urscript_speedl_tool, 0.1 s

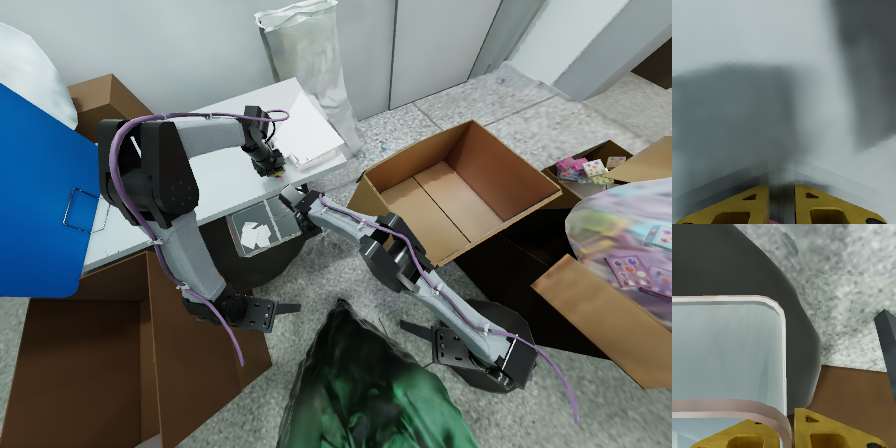R -146 652 263, -24 96 12, 40 21 -89, 2. L -246 545 452, 4 96 28, 94 -13 31, 6. Camera 559, -6 92 40, 100 6 0

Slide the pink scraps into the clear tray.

speedl(in_tool([0.000, 0.000, 0.000, 0.00, 0.00, 0.00]), a=5) # right
rq_move(255) # right
speedl(in_tool([-0.034, -0.025, -0.004, 0.26, -0.09, -0.42]), a=5) # left
rq_move(237) # left
